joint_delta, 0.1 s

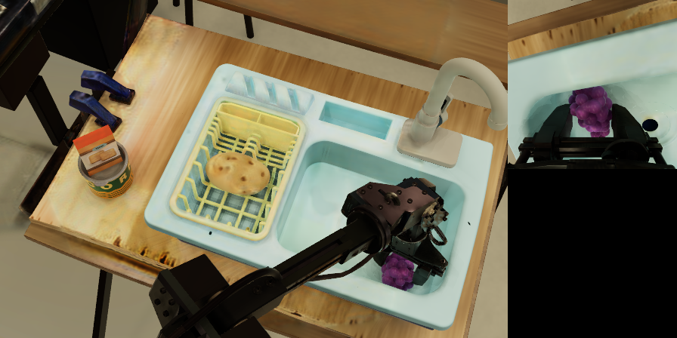R joints -30 24 -8 -5 68 -18, 340 -214 32, -3 -13 -99, 19 97 -13, 40. Camera 20 -152 798, 43 18 -89, 38 -92 0

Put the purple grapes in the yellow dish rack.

R527444504514546437460
